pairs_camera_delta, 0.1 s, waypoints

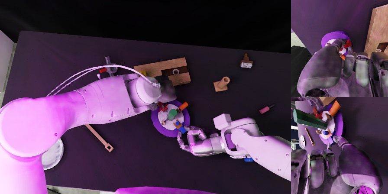R 133 120 889, -59 -47 65, 76 -61 24, 13, tips -43 -85 195, -41 -106 196, -24 -78 97, -4 -79 90, 16 -86 80. L 51 24 909, -15 31 94, 75 -58 32, 13, tips -40 89 191, -41 111 192, -24 82 99, -5 83 92, 16 87 82. Camera 953, 0 -26 -97

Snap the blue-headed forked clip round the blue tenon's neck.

R: position x=+0 y=-1 z=-1 rotation rx=-0.1 ry=-0.1 rz=-0.4 grip=+13 thumb thumb_x=+0 thumb_y=+0 thumb_z=+0 | L: position x=+0 y=+0 z=+0 grip=-13 thumb thumb_x=+0 thumb_y=+0 thumb_z=+0 index index_x=+0 index_y=+0 index_z=+0 middle middle_x=+0 middle_y=+0 middle_z=+0 ring ring_x=+0 ring_y=+0 ring_z=+0
